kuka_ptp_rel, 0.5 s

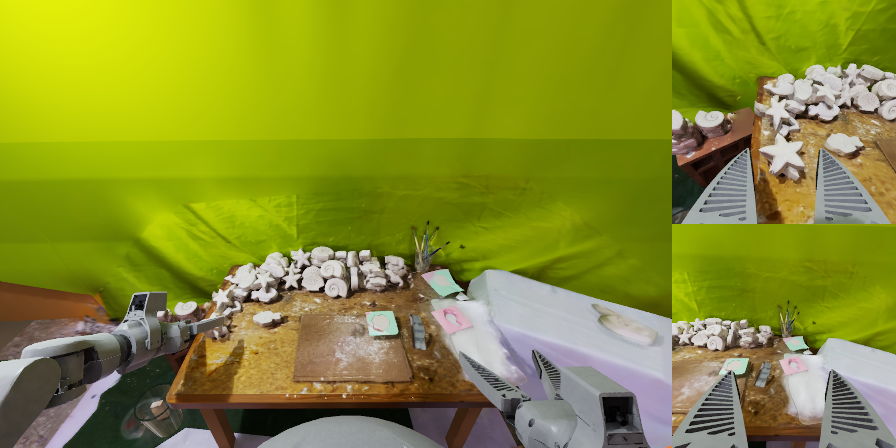R joints -128 3 9 -164 5 -17 6, 330 -264 209, 93 0 -38, 1 -100 3, 119. L joints 69 26 -27 -123 -36 62 -12, 521 378 78, 76 -15 -63, -6 -98 17, 85. Base. Camera 34 23 661, 86 0 -50, 0 -100 -1

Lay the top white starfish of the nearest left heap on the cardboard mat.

L: PTP_REL {A1 -3.70, A2 0.50, A3 5.10, A4 7.34, A5 2.60, A6 -4.76, A7 -0.05}
L: GRIP(87.6)
